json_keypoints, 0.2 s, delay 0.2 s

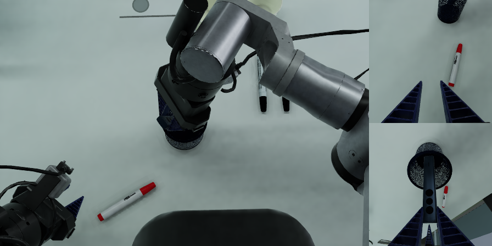R 361 29 160, -14 25 -96, -86 -51 0, 25. L 241 214 99, 47 -42 -78, -66 -75 0, 34. Camera 114 6 1129, 24 -1 -97, -3 -100 0
{"right": {"points": [378.0, -0.4, 275.5, 380.3, 40.6, 160.4, 341.5, 17.7, 160.4]}, "left": {"points": [184.4, 263.5, 192.1, 222.7, 193.2, 98.7, 258.9, 233.9, 98.8]}}

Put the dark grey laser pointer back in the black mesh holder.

{"right": {"points": [379.1, -3.8, 256.5, 388.5, 41.3, 141.4, 335.0, 10.0, 141.5]}, "left": {"points": [184.2, 263.5, 191.9, 222.2, 192.7, 98.6, 259.2, 234.2, 98.7]}}
